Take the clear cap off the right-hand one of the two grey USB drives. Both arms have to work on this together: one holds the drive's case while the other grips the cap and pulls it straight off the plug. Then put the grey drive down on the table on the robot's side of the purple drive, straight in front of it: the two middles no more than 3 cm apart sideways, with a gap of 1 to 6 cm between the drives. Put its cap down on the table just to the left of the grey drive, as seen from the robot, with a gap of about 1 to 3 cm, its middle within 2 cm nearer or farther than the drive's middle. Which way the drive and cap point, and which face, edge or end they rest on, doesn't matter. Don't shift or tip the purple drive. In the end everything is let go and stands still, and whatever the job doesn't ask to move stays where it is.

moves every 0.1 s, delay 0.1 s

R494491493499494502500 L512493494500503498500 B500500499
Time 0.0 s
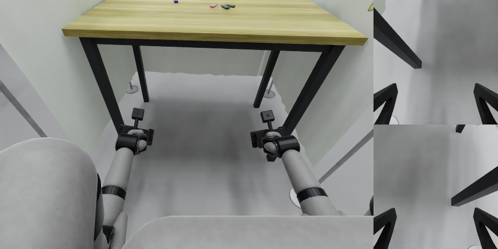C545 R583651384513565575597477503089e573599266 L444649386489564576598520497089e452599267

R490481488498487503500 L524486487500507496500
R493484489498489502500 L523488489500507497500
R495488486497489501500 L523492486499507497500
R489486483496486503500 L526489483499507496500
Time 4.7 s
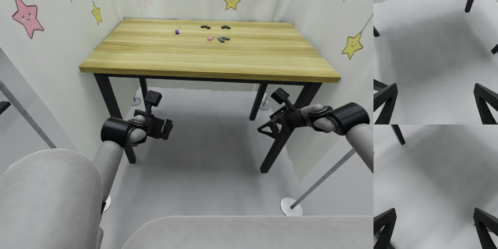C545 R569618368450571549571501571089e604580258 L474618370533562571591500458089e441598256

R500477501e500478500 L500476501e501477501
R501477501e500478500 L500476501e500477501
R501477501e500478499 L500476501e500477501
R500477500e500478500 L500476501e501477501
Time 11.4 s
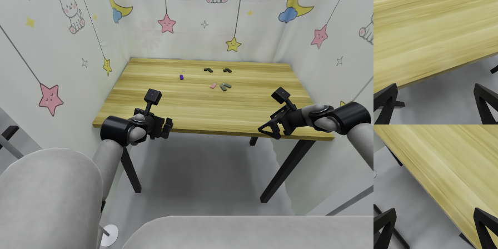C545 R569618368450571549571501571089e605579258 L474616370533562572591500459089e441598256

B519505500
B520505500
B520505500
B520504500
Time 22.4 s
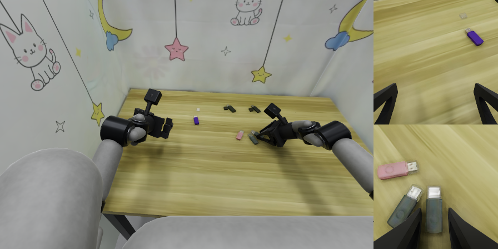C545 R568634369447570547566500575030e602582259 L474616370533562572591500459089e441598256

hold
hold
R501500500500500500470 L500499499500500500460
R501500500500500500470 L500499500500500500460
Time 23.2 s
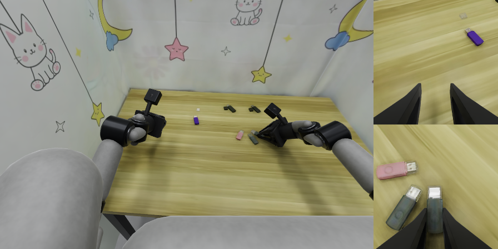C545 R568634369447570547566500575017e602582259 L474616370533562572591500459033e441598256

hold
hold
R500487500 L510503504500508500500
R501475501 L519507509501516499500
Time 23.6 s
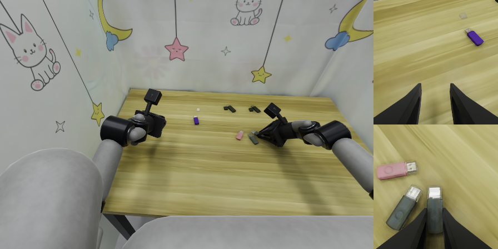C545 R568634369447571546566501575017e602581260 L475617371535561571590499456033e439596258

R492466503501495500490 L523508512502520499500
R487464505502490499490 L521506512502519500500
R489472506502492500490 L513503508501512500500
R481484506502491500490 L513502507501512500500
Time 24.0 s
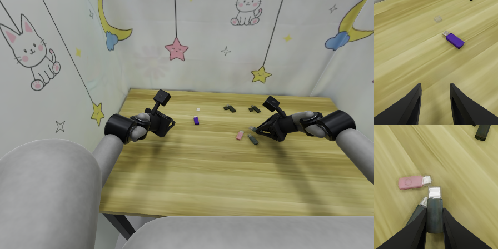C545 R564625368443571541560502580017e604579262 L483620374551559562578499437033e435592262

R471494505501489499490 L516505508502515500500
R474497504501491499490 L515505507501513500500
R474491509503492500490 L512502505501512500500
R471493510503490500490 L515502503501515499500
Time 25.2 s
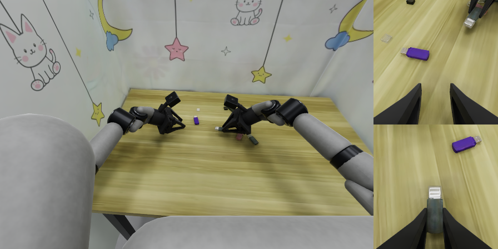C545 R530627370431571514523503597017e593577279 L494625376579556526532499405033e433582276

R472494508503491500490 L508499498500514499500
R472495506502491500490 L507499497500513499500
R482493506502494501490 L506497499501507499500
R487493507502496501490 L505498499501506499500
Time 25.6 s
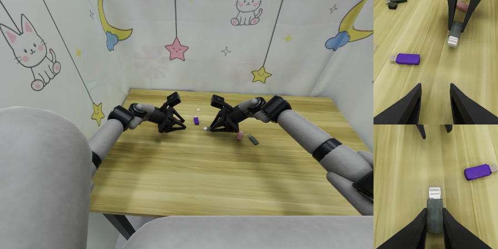C545 R520628371430571506511503599017e587577284 L496626375583554514517499401033e435580281

R488495506502496500490 L505500498500507500500
R485496504502495500490 L504499498500507500500
R487494504502496501490 L506496499501506499500
R491494505501497501490 L505498499500505499500
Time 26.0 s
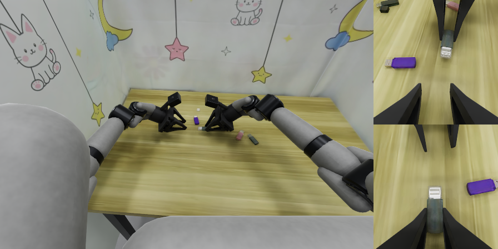C545 R515628372429571502505502600017e583576287 L497626374584554507508500400033e437579283

R492495505 L503499499500505500500
R491495505502497500490 L503498499500504500500
R491495504502497500490 L503497500500504500500
R492495504502497500490 L503497500500504499500
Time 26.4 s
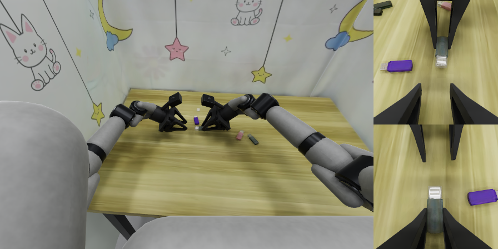C545 R512628372429571500503503600017e581576289 L497626374584554502503499400033e438578285

R495495504 L502497500
R498494504 L502497500
R500494503 L501498500
R500495503 L501497501
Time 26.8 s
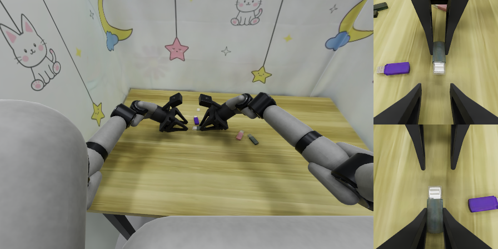C545 R511628372429571499501502600017e580576290 L498626373585553500501499400033e439578286

R501496503 L501497501
R501497502 L500498501
R500497502 L500498500
R500498501
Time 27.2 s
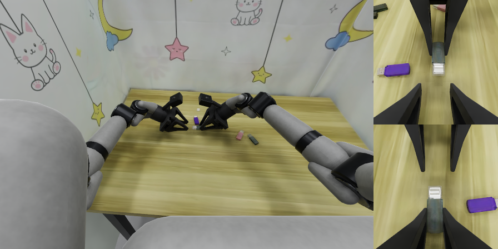C545 R510628372429571499500502600017e580576290 L498626374585553500500499400033e440578286

R500498501
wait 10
L505500500
L510500499
L512500498
L513500498
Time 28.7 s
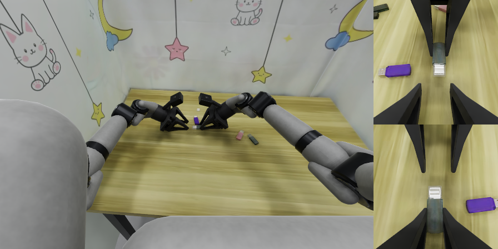C545 R510628373429571499500501600017e580576290 L499626374585553500501499400033e440578286

L512503497
L511503497500500501500
L512502497
L511502497
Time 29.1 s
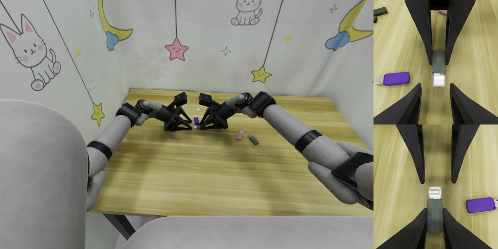C545 R510627373429571499500501600017e580576290 L502626374585553501501500400033e441579286

L507502498
L505502498
L504502498
L503502498
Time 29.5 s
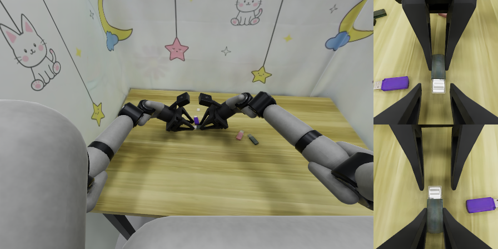C545 R510627373429571499500501600017e580576290 L504626374584554501501500400033e441579286

L503502498
L502501498
hold
hold
hold
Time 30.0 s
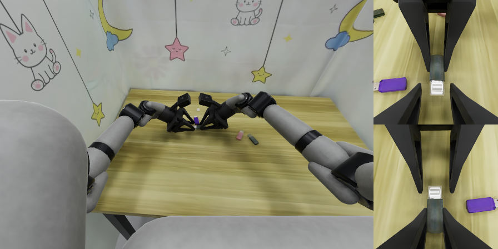C545 R510627373429571499500501600017e580576290 L505627373584554500501500400033e441579286

hold
L500499500501500500467
L500499500501500500467
L500498500500500500481
L500498500500500500485
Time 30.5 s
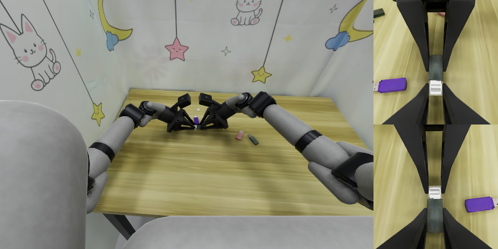C545 R511628373429571500500501600017e580576290 L505627373584554501501500400015e441579286

L500498500500500500485
L500498500500500500485
L496498499
L492498499
L487499499
L484500499
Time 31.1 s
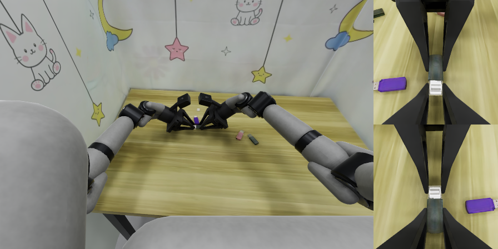C545 R510627373429571499500501600017e580576290 L504627373584554501501500400015e441579286

R501503503 L480504502
R502506505 L479507504
R505508506 L479508505
R508508506 L482509505
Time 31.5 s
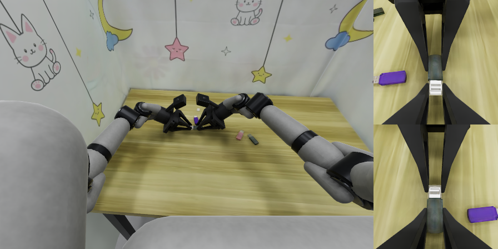C545 R507628373428569498498501600017e578576291 L501627373586552499499501400015e441579286

R509509506 L484510505
R510509506500503498490 L485511505
R510509505 L484510504
R510509505 L484510504499498502490
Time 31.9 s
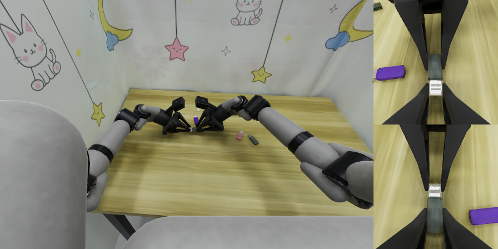C545 R507631373428570498498502600017e576577292 L500630373586551499498501400015e443579287

R509509506 L484510504499498502490
R509506506 L485509504499498502490
R509503505 L486505503500498502490
R509501505 L487503503500498502490
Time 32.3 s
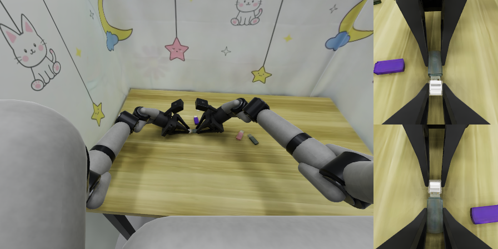C545 R507634373428570498498502600017e575577292 L499633373586551499498500400015e444580288

R508501504 L488502503500498502490
R508502504 L489501503499498502490
R508501503 L489502502499498502490
R503501501 L495499501
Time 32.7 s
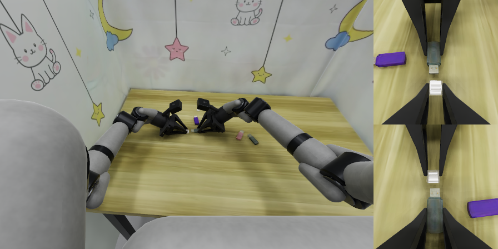C545 R509634374429570499500502600017e576577292 L497634374585553500500500400015e444579288

R498499500
R498498500 L502499500
R499499499 L502499500
hold
R498498500
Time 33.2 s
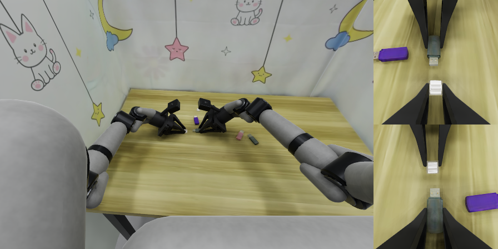C545 R510634375429570500501501600017e576577291 L496634374585553500500500400015e443579288

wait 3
R500497499500499500520 L500497500500500500520
R500495499500499500520 L500495500500500500520
R505481500500500500517 L498481500501500500517
R509467500 L496469500
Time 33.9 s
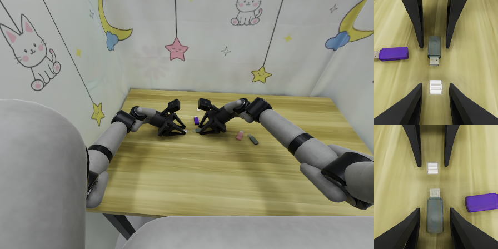C545 R510633375429571500501501600034e577576291 L496633374585553500501499400032e442579287

R519456500 L493462500
R525452500 L491463499
R519470501 L495476499
R509488501 L498489499
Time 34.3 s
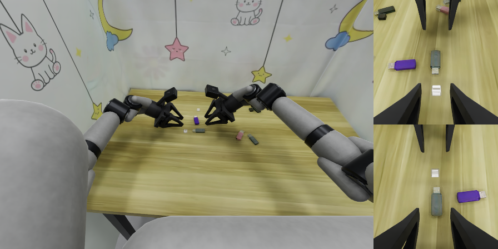C545 R517618375429571501501500600035e584573290 L493620375584554501502500400033e437577285

R501499498 L500496498
R499501497 L501497498
R499501497 L501498498
R499501496 L501498498
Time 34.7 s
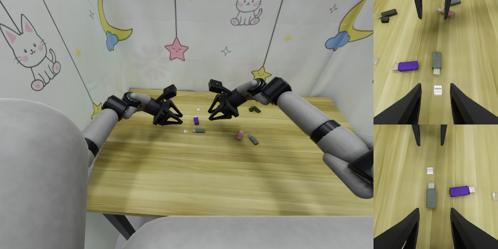C545 R518616376430571502501499600035e585571290 L493619375584554502501501400033e436576285

R499500497 L501498498
R499500498 L501498499
hold
hold
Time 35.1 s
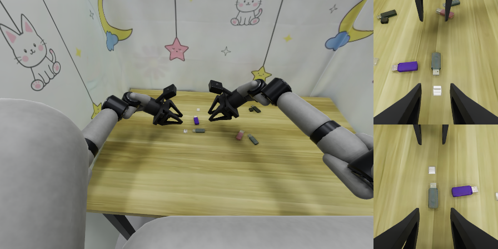C545 R518616376430571501501500600035e585571290 L493618375584554501501501400033e435576285

hold
hold
hold
hold
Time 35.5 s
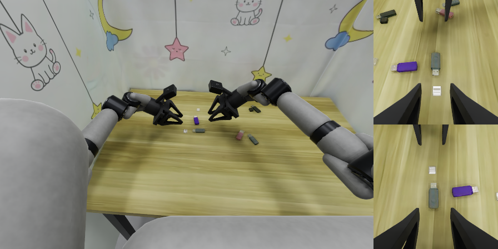C545 R518616375430571501501500600035e585571290 L493619375584554501501501400033e435576285

hold
hold
hold
hold
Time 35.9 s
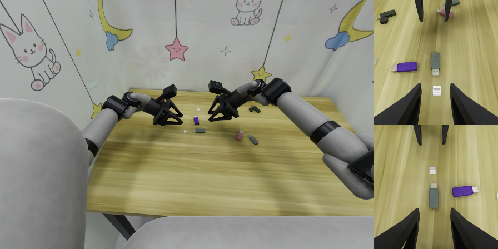C545 R518616375430571501501500600035e585571290 L493619375584554501501501400033e435576285

hold
hold
hold
hold
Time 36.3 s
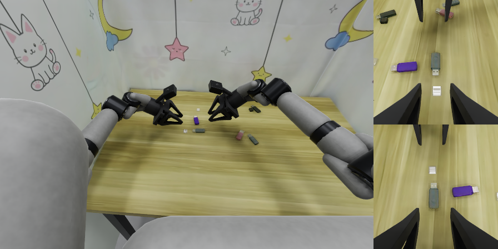C545 R518616375430571501501500600035e585571290 L493619375584554501501501400033e435576285

done
